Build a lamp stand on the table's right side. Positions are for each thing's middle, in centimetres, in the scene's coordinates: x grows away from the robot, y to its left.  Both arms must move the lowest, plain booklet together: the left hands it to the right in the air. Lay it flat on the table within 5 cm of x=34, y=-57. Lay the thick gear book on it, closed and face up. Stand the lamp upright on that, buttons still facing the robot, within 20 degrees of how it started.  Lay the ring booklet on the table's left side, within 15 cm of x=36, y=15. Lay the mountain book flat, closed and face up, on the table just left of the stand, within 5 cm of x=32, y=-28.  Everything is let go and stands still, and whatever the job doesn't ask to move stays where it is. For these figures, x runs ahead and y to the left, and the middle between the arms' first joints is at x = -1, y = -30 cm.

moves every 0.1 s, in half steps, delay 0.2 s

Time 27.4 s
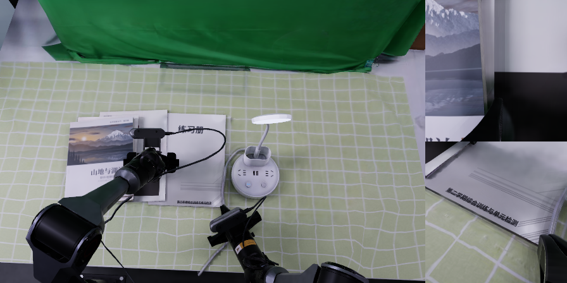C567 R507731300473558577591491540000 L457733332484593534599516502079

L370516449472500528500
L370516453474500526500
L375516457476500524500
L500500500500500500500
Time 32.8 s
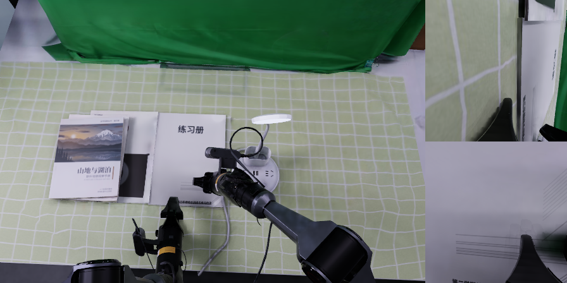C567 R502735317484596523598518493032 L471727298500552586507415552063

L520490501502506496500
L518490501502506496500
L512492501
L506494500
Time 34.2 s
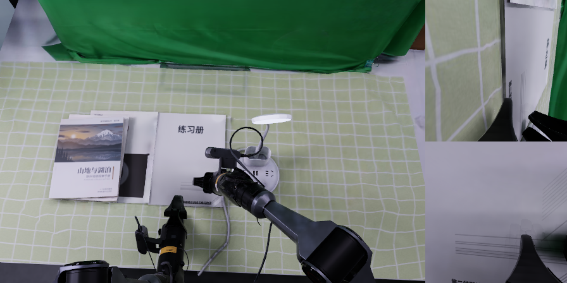C567 R502735317484596523598518493032 L474722298506551586508414551061

L463506565483566543500
L468510558481570545495
L468512552481570547500
L465514547480568550495
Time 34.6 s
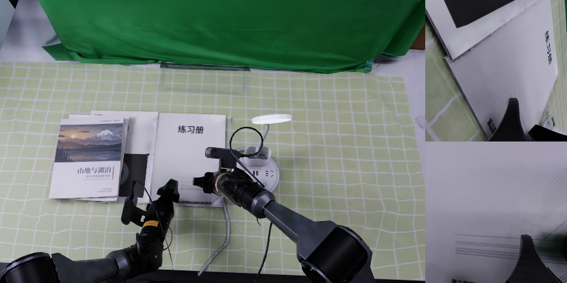C567 R502735317484596523598518493032 L469720310519561577538423552052

L465510545480564550500
L463510543478560552494
L463510541476556554500
L461518537474550560495
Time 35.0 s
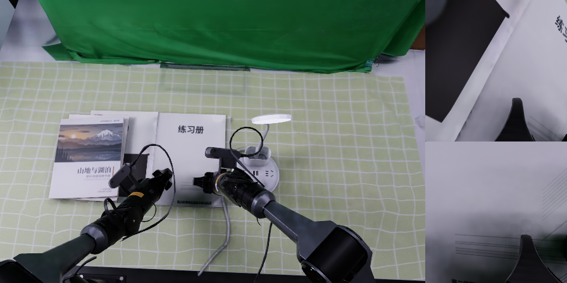C567 R502735317484596523598518493032 L465722319526575561573443539046

L457522537475542564500
L454524535477538568500
L456526533477534566500
L460534533479532568500
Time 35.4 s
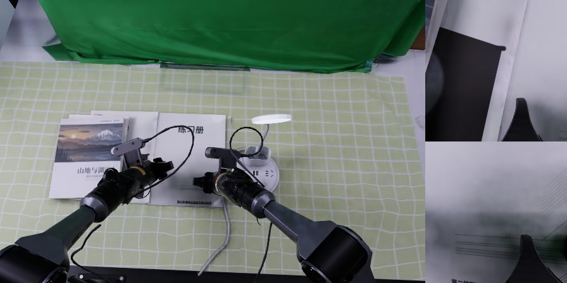C567 R502735317484596523598518493032 L461724325515589544595475517040

L464540531479532568500
L475542520485520545500
L484542507492508523500
L488534501497500508500
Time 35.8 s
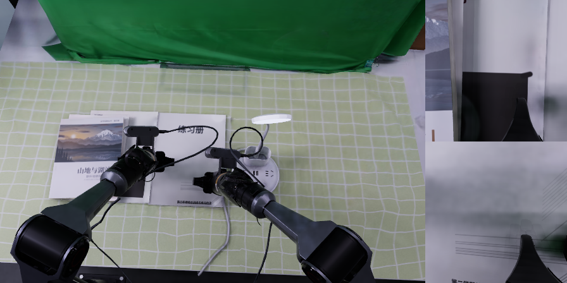C567 R502735317484596523598518493032 L455730331489594533599512497040

L488526501
L488520499
L488516499
L467518484492492505500
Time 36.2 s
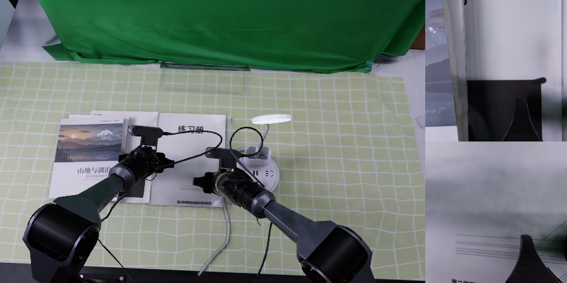C567 R502735317484596523598518493032 L454734332484593532598520493040

L442524472485486513500
L419526462479484518500
L404526453475482520500
L398526451475484520500
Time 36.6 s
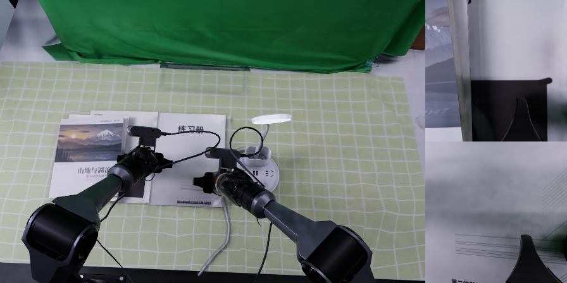C567 R502735317484596523598518493032 L452734332483593532598520493040

L390526450474482522500
L400524453475484520500
L419518462481486515500
L491504491496496502500
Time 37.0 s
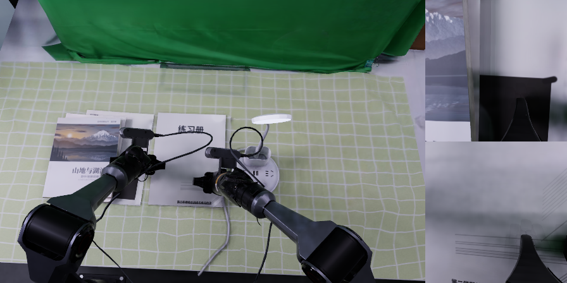C567 R502735317484596523598518493032 L446735330480594528597522495041

L557488518511504487500
L565480517511504489500
L563470511507502491500
L537478507504498494500
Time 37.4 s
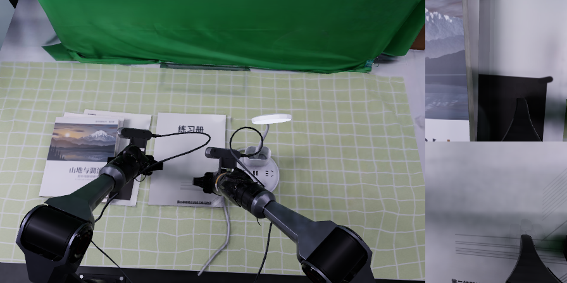C567 R502735317484596523598518493032 L447735330481594529597522493040

L516488501502494496500
L502496498500494498500
L500498498500494498500
L500498498498494498500
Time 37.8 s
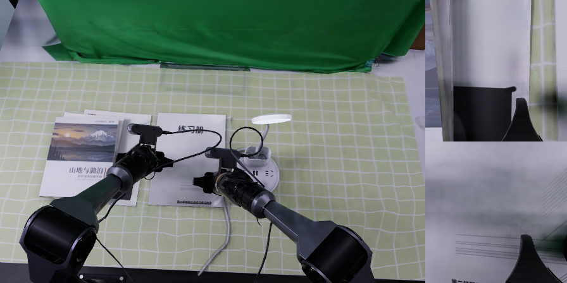C567 R502735317484596523598518493032 L453732332484593532598520491040

L500498498498494498500
hold
hold
hold
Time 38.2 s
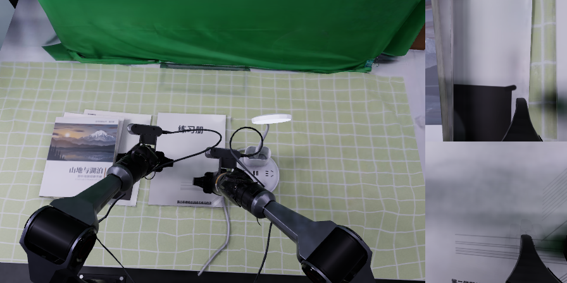C567 R502735317484596523598518493032 L453731332484594531598519493040

hold
L507484489507486479500
L513470479513472457500
L518472471518464443506
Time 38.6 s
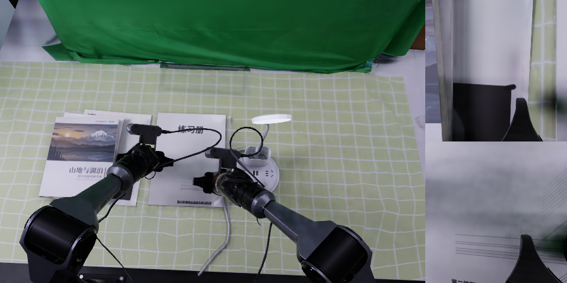C567 R502735317484596523598518493032 L454731332485594531598518494040

L520482472522460438506
L524488470522458438506
L524490472524456438500
L526488472524452440505
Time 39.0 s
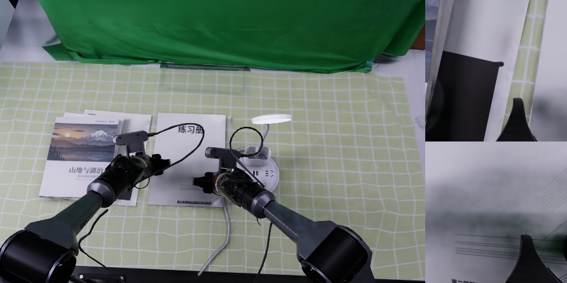C567 R502735317484596523598518493032 L456726326505592539598488514046

L524488472526450442500
L528486476522456448506
L521488482519466464500
L521488480522460466500
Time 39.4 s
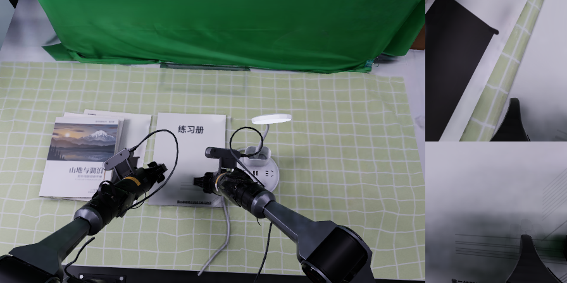C567 R502735317484596523598518493032 L460724321522582553581455536053

L518490471524452466500
L515490463523442460500
L511488459523438458500
L507490459521436458500
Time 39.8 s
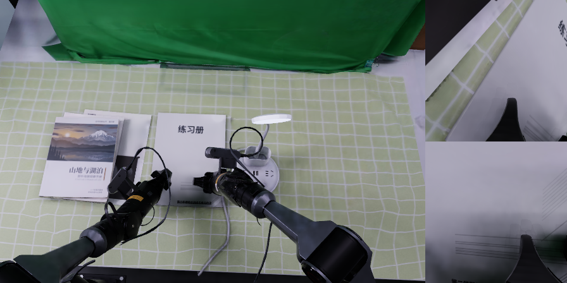C567 R502735317484596523598518493032 L465722316526570566559434547056

L503494454521434460500
L500496450521434462500
L492518467516452477500
L487538487511474489500
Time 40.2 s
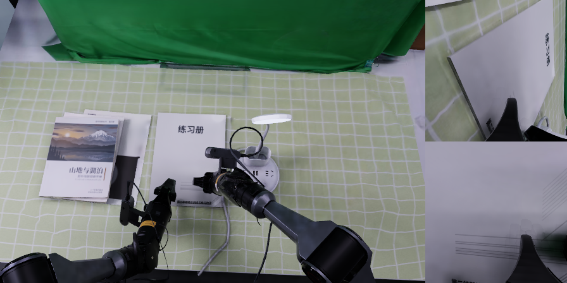C567 R502735317484596523598518493032 L469720308517557580522418553056

L490530501508490499500
L492514503506498504500
L494502502506502506500
L494500502507504508500
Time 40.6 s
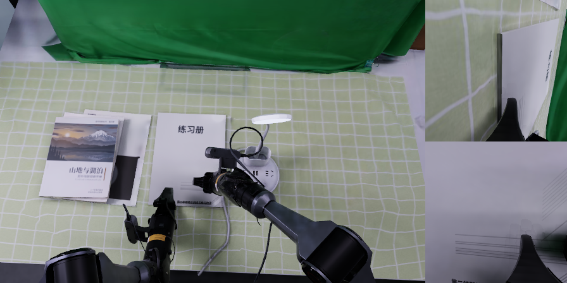C567 R502735317484596523598518493032 L468725304508553585504415553056

L494500502505504508500
L492500503505504508500
L492500501505502508500
L494500500502502506500
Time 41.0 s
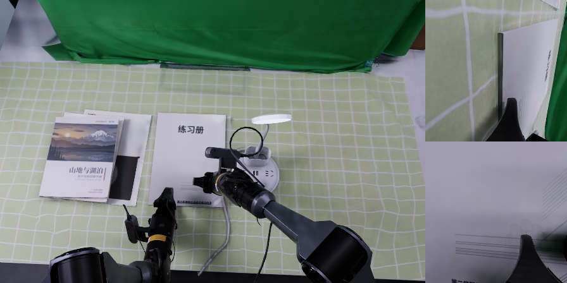C567 R502735317484596523598518493032 L468725305508552585504414551056

hold
hold
hold
hold
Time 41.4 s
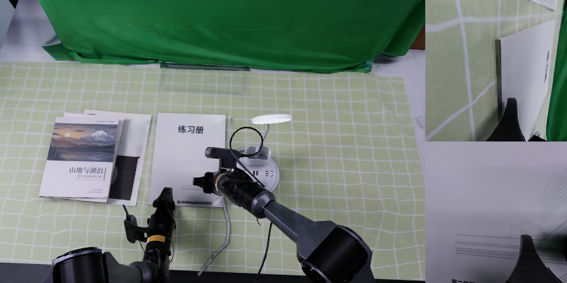C567 R502735317484596523598518493032 L467725305507551586507414550056

hold
R504504502500508500500
R510508503500514500500
R526512498500514498500
R542518493498508496500
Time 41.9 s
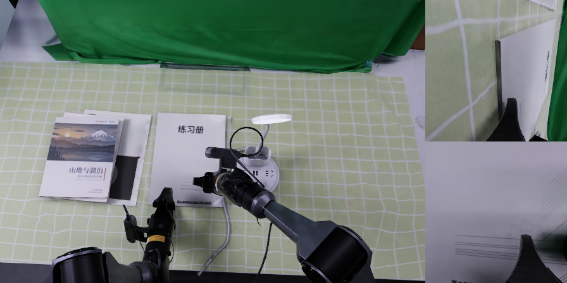C567 R503735317485596524598518491032 L467725305507551586508414550056

R543522489496502494500
R543526485493502492500
R539528487491502493500
R533528488491502493500
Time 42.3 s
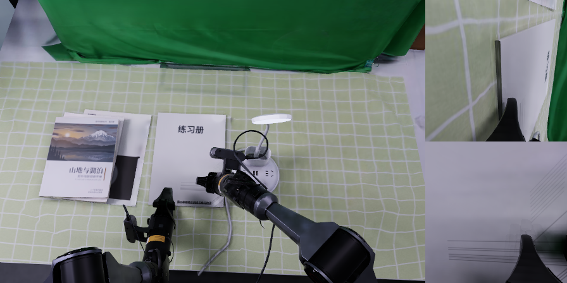C567 R505735317485596525597518487032 L467725305507551586508414550056

R519522491496502496500
R500510498500500500500
R476506508502500504500
R455502517504498506500
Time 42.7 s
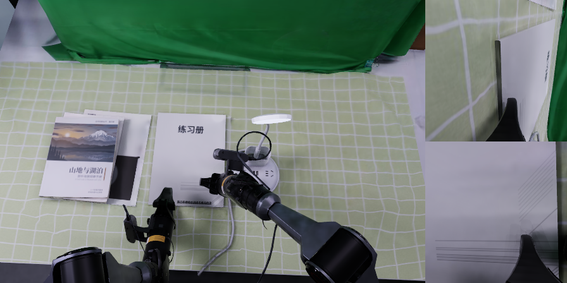C567 R507736316487596524598517487032 L467725305507551586508414550056

R450502526
R450504526
R459504521
R467504514
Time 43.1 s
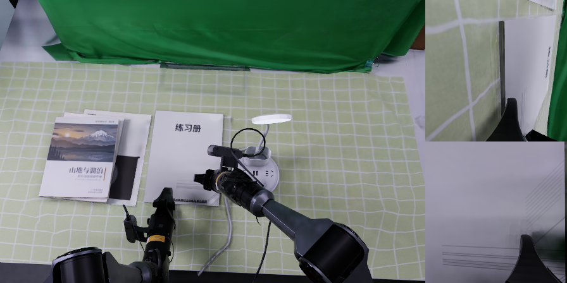C567 R502736320485595526597519487032 L467725305507551586508414550056

R471502510500498504500
R470498506502498506500
R472496506505498508500
R470494506505498510500
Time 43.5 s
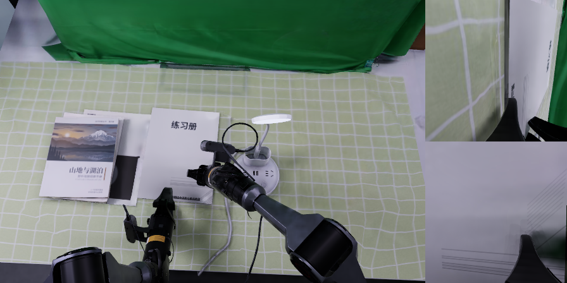C567 R499736322486596525598518487032 L467725305507551586508414550056

R492500501502498504500
R514504497498500498500
R516500497
R516496495
R514496495
R512496495
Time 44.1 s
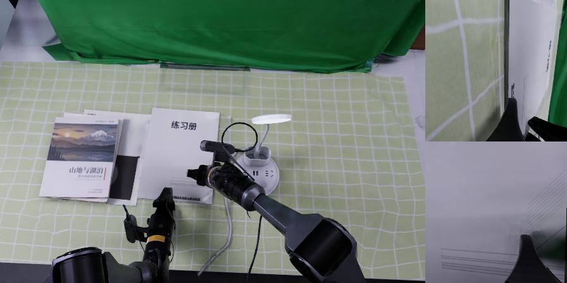C567 R499736322486596525598517487032 L467725305507551586507414550056

R510496497
R508496497
R508496497
R508496497
R506496498
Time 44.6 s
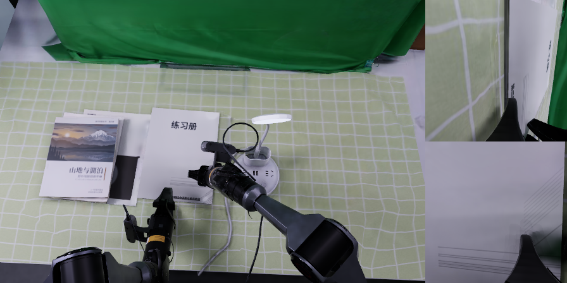C567 R499736322486596525598517488032 L467725305507551586507414550056

R504498500
hold
hold
hold
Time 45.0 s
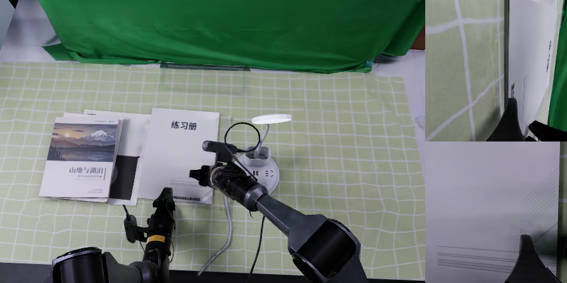C567 R500736322486596525598517487032 L467725305507551586507414550056

hold
R504508500480496501500 L498510494
R508516499460490503500 L495520488
R502516500464490505500 L495518490
R494518496476494502500 L498510496
R474512502490496503500
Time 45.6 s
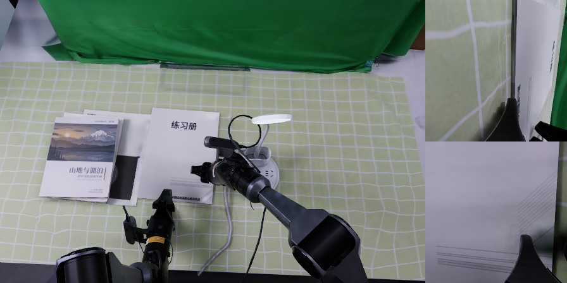C567 R501736322484598513598517488032 L467727304507552585508414551056

R459506509496496506500
R455502509501496508500
R453498509505498510500
R462490507507498508500
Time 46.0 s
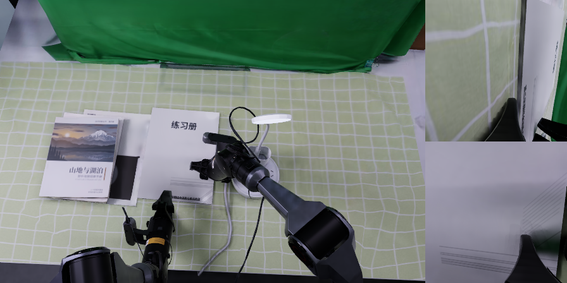C567 R499737323482598506597519488032 L467727303507552585507414551056

R463482509509498509500
R461466509511500509500
R457452511513500509500
R453434509515500511500
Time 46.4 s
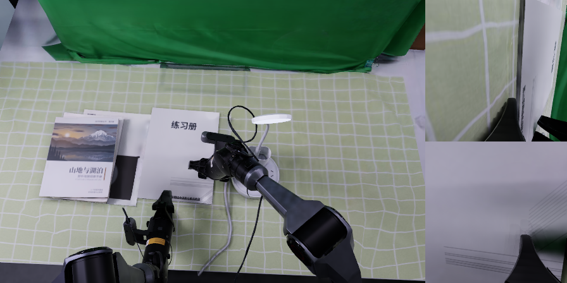C567 R499737323482598506598519488033 L467727303507551586507414550056

R451418510517500511500
R445406510519500513500
R438404508519500513500
R438414508519500515500 L503498520
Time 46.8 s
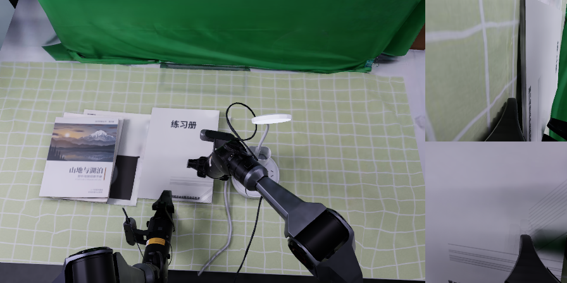C567 R498731324484598508598517488033 L467727303507551586507414550056

R438426508517498515500 L505498540
R440442508515498517500 L506500556
R440454508515498515500 L510500559
R444464508515498515500 L512502551
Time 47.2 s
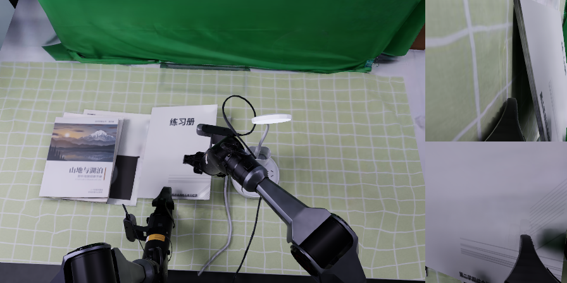C567 R497722324485598511598517488033 L466727307507550586507413549056

R460476505509498511500 L509502543
R508540497496500498500 L510498531
R542596493487502489500 L507498520
R559584486489502489495 L507498510
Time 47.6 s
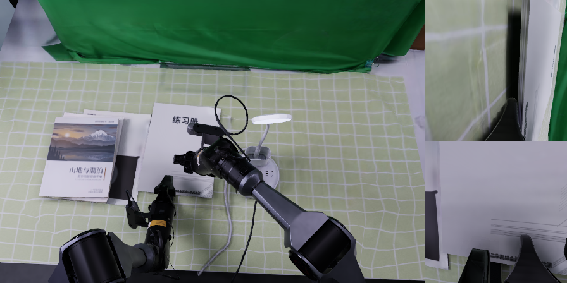C567 R490719324479597515597522490033 L467727314507551586508414550056

R563550481494502494495 L506498504
R553484462522506498490 L504498502
R546430447548510499492 L504498502
R541428427556512500491 L502482502500500500491
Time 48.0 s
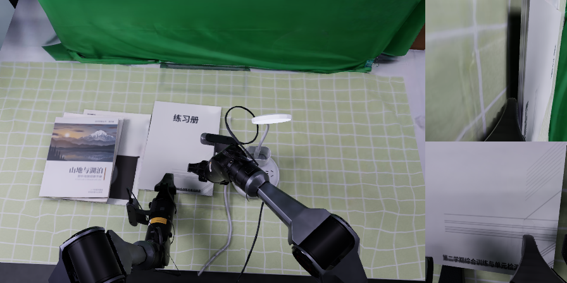C567 R501730319486599509598515487026 L467727315508551586508414550056

R536448409554510500494 L502464500500500500491
R515466433532510522504 L504450502500500498483
R493470462511510545505 L504444506502500498487
R473466488502510560508 L505444510500500498481
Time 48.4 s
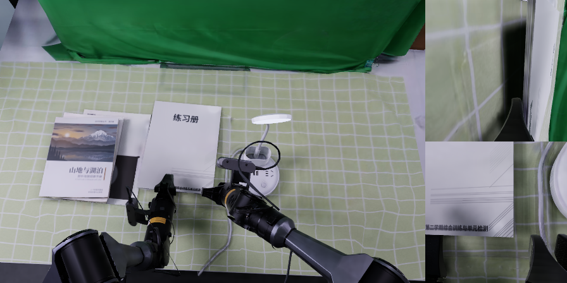C567 R510719306489593536597517485017 L467725315508551585509414551045

R466464496499512564506 L507442514502500498487
R464466499501514564509 L507442516502500498481
R462466501503516562506 L505442520502498498487
R460462503506522562509 L506438524502498496483
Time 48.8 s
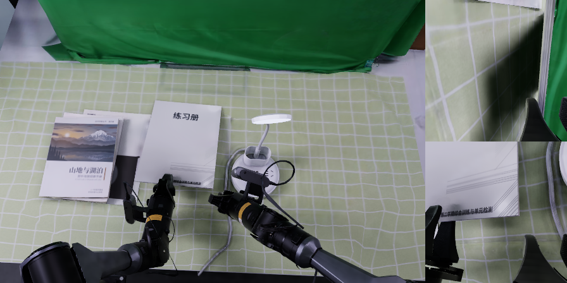C567 R508716301465586539587545478028 L468718315508552585510414551020

R460458507508528560507 L506436528502498496488
R459454511512534555509 L506454522500500498493
R455452511514538551506 L507476512498502500494
R457450517513544547509 L501466510508500499494
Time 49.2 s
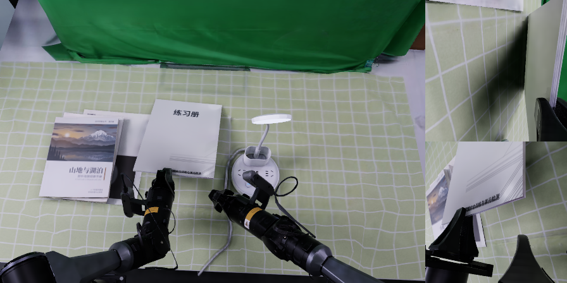C567 R502712301445570546564570468039 L468709318507551586508414550006

R462454523511550543507 L497448514516496497494
R462462529511554537500 L491432519522494496494
R460460533508556533500 L488420523528492498495
R460458535508556531500 L491438517522494496495
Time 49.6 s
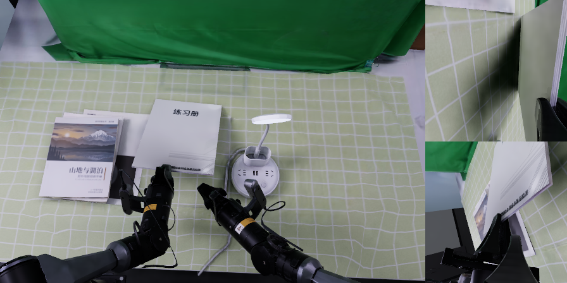C567 R494705302442552563533586461050 L467705320506548587507412548005

R462458535508556529500 L497450512516494495495
R476474524505538520500 L501458510514496495495
R489488513505522508500 L503462510512498495495
R496500504504508500500 L503462512512498495495
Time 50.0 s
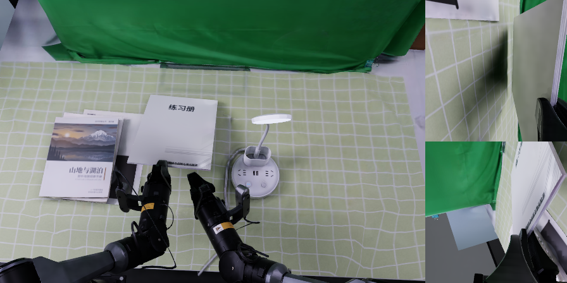C567 R487699306455540580505591458050 L466702321504543590507410543005

R496502502 L503462512512498493495
R494502502 L503468510510498495495
R494502502 L501478508506498498495
R494500500 L500488504
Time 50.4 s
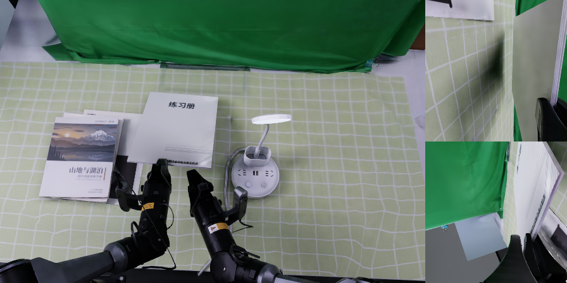C567 R487698307459538583500591458050 L466699321504541591506409541005

R496498500 L500496502
hold
hold
hold
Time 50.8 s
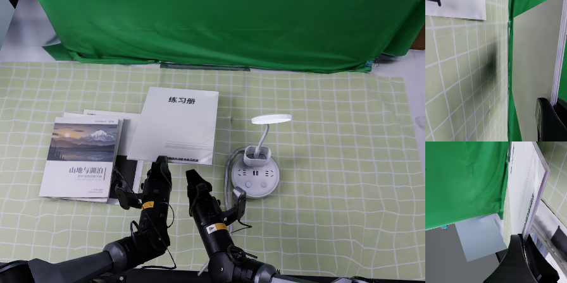C567 R486698308460538584500591459050 L466697322504539592505408539005

R498504522498504500500
R497510544496510500500
R490518559496508500500
R487524565496504500500
R484526559496500500490
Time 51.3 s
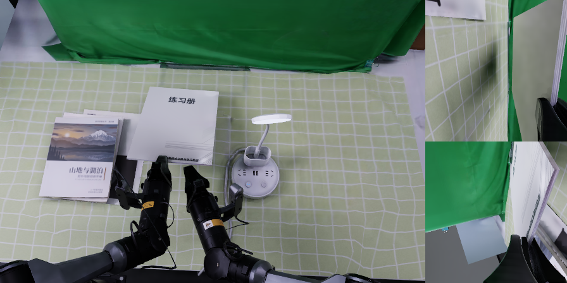C567 R485698311462537585499591460050 L466697322504539592505408539005

R480524554496498502490
R485516541496498502481
R488512529496498502485
R493508517498498502467
